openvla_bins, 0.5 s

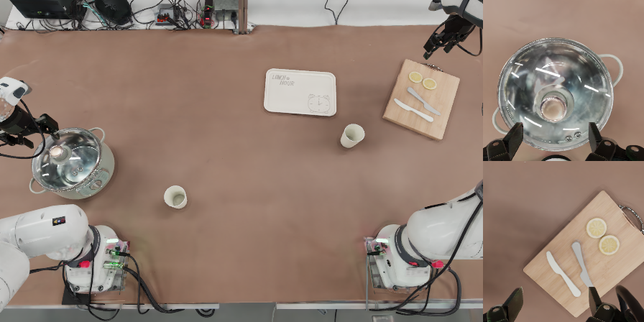R 681 -373 998, 5 42 90, 94 -33 10, 74. L -613 -62 895, 3 38 92, 92 -36 12, 73. Camera 1068, -1 -36 -93

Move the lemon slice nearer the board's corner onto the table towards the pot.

141 126 164 132 123 117 224 125 137 138 129 128 129 222
